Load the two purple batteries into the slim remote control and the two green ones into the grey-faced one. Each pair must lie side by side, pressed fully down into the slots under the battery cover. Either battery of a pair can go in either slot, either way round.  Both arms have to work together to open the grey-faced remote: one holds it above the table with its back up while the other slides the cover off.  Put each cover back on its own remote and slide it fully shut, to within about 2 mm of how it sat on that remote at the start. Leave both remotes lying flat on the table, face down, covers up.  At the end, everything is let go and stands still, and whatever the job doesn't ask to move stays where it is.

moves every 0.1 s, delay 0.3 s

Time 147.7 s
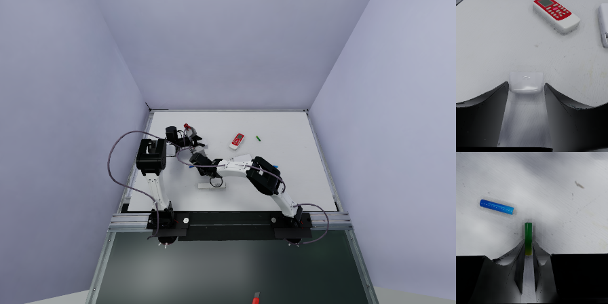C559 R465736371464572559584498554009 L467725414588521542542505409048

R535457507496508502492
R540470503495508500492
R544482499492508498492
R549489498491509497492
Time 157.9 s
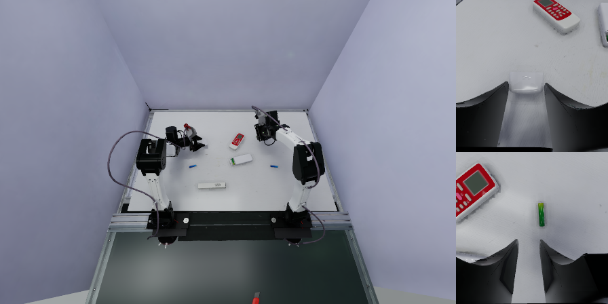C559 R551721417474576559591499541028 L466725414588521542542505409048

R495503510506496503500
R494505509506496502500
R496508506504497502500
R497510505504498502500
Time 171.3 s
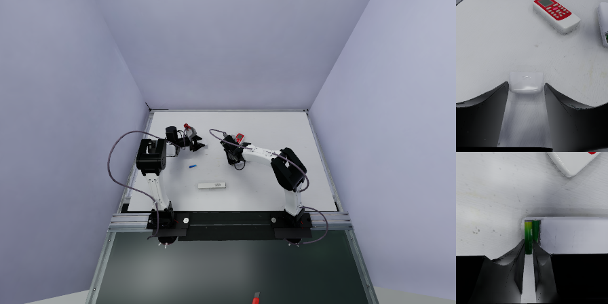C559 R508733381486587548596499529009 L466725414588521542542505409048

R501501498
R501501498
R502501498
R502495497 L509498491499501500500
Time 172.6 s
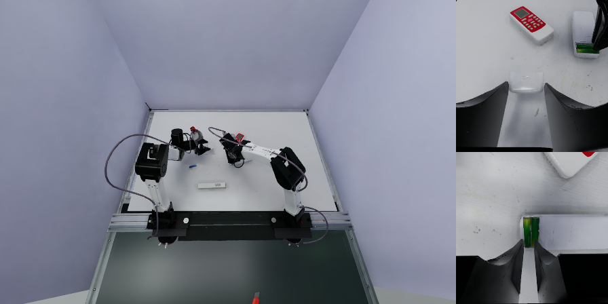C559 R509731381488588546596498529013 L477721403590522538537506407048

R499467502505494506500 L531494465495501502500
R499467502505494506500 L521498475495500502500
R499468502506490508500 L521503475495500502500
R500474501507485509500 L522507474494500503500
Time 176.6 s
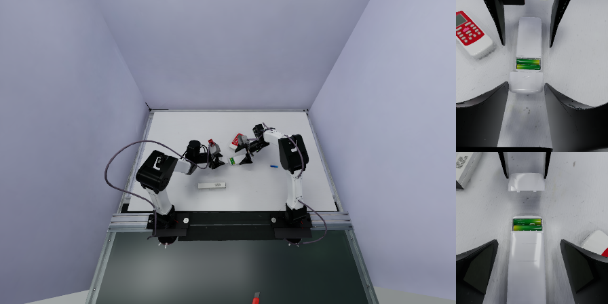C559 R516730386411538474472500596084 L498723381591529529530501404048

R500494501
hold
R501505500
R501506500
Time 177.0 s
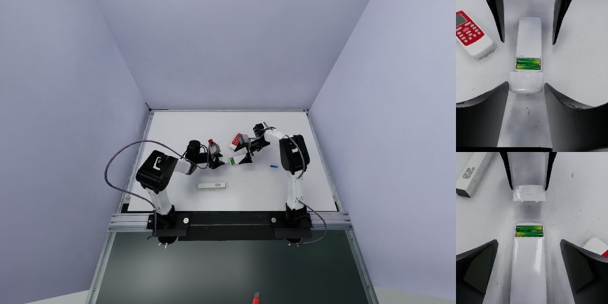C559 R515726385410535474472499596084 L498723381591529529530501404048

R501506500
R501505500
R501505500
R500503501
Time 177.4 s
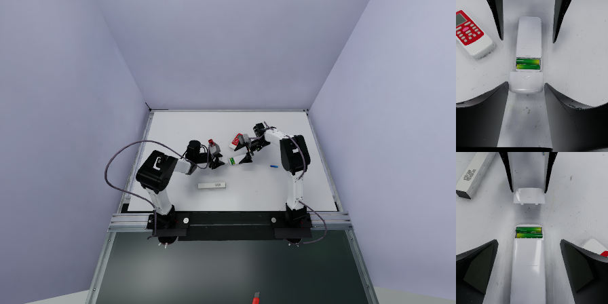C559 R515725385410535474472498596084 L498723381591529529530501404048

R500503501
R500503500
R501503500
R497507498 L504500502
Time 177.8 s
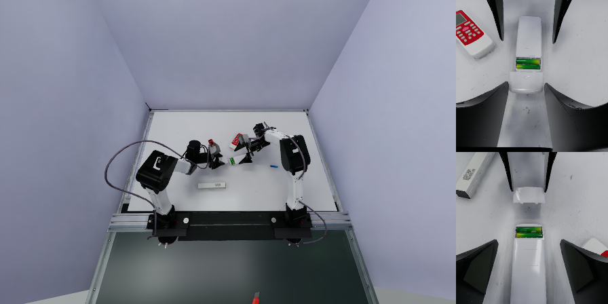C559 R515726385410535475472498596084 L498723381591529529530501404048

R492511496499499499500 L509501503
R490514495 L513501504
R489514497 L515501506
R487516495 L515499511
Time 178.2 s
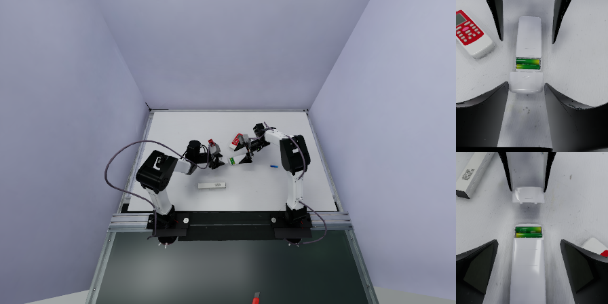C559 R515726385410535475473499596084 L499723381591529528529501404048

R487517495 L516494515503499499500
R487517495 L517492517503499499500
R487516496 L518492516503499498500
R490516498 L514496514503499498500
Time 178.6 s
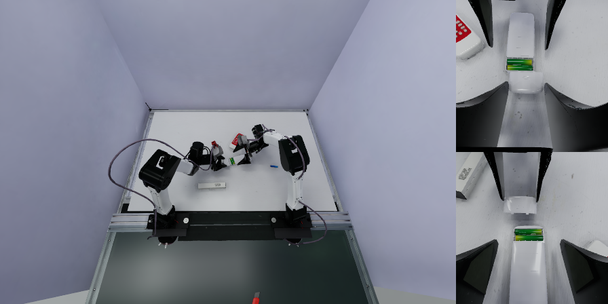C559 R513728384410534475473499596084 L502726379591531526527499404048

R493515499 L510501512
R496515500 L508501512502498498500
R498515498 L508498513504498498500
R498514497 L509496514504498497500
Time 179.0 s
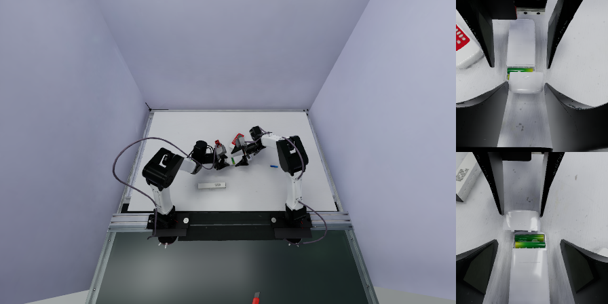C559 R510731383409534475473499596084 L505727380592531525526499404048

R498513497 L509495514505498497500
R498511498 L508494514505498497500
R498511498 L508494513505498497500
R498511497 L507495512504498498500
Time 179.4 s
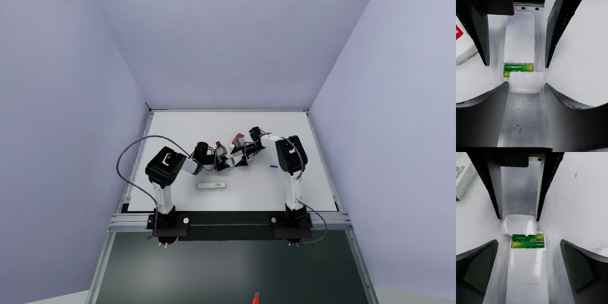C559 R510732384409534475473498596084 L506731380591532525527498404048

R498510497 L506495512503498498500
R498509497 L505495511502498498500
R498505498 L505495511502498498500
R499502499 L505495511502498499500
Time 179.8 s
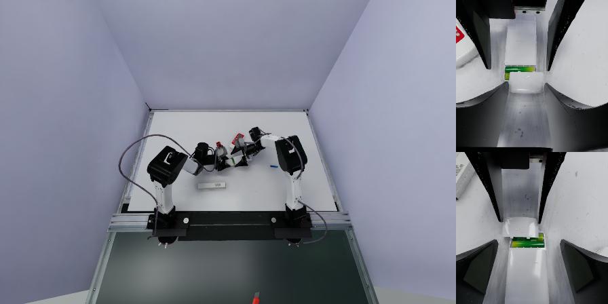C559 R510733384409534475473499596084 L507731381592531525527500404048

L504495511502498499500
L504495509
L502496505
L502497503
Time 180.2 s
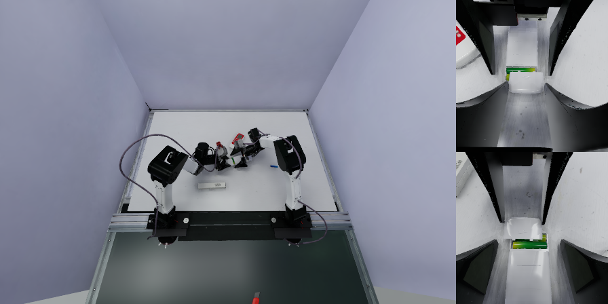C559 R509735383410535474472499596084 L507731382592530526527500404048

L501498501
L501498501
hold
hold
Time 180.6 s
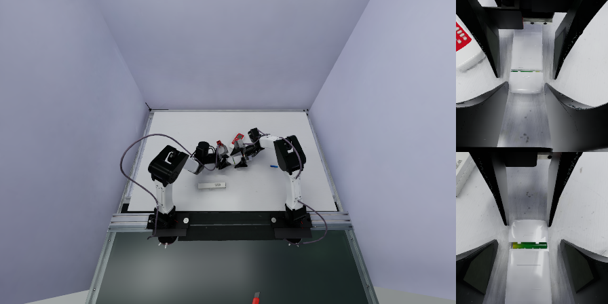C559 R509735383410535474472499596084 L508730384591530528529501404048

hold
R500500500500501500477 L500500500
R500500500500501500477 L501501500
R500500500500501500483 L501502500
R500498501 L500503499
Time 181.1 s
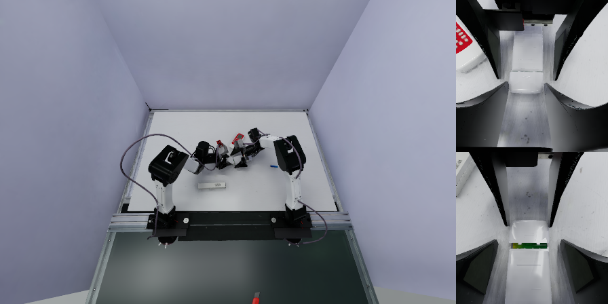C559 R509735383410535474472499596081 L508730384591530528529501404048

R500498500501500500460 L500502499
R501498500500500500460
R501498499500500500460
R501498499500500500460
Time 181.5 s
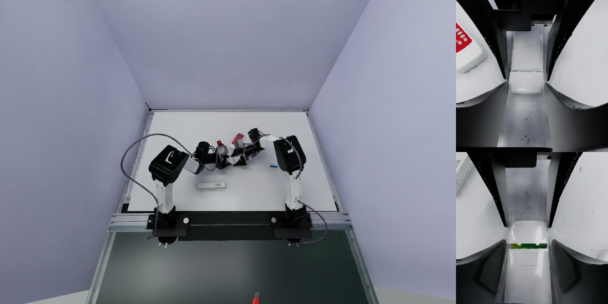C559 R509736383410535475473500596055 L508730384591530528529501404048

R501498499500500500460
L500503500
L500506500
L499509498
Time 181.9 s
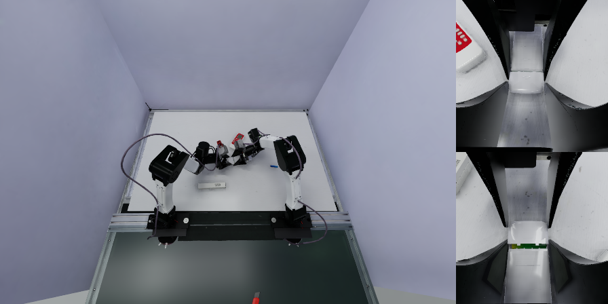C559 R509736383410535475473499596050 L508730384592529528528501404048

L497512497
L497511497
L496510497
L495509497
L495509496498499502500
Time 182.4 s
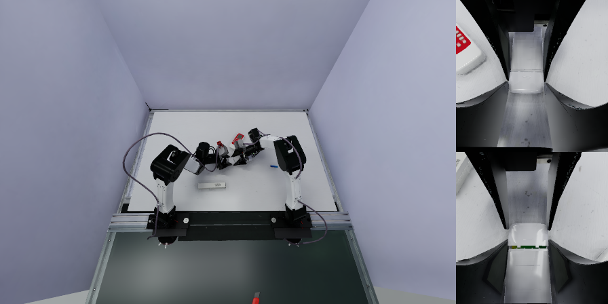C559 R510736383410535475473499596050 L509731384592528527527503404048

L497508497498499502500
L499508497498499502500
L501507498497499503500
L503506499497499503500
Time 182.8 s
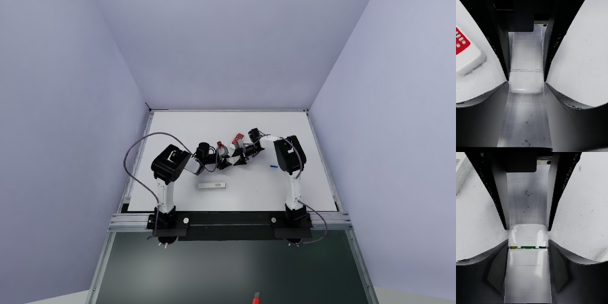C559 R510736383410535475473499596050 L509731384592527527527503404048

L505505499497499503500
L506505500497499503500
L508504501497499503500
R498499500 L510502501497500503500
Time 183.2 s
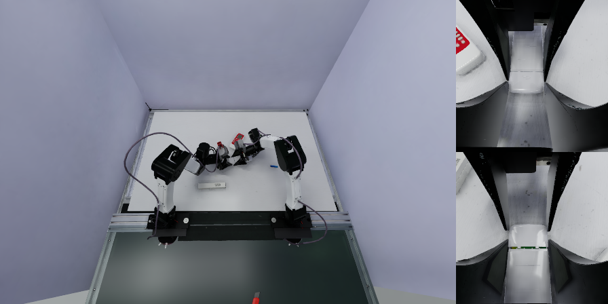C559 R510736383410536475473499596050 L509732384592528527528503404048

R498499500 L512501501497500503500
R497499499 L514500501497500503500
R496499499 L512500500497500502500
R496499498 L510500500
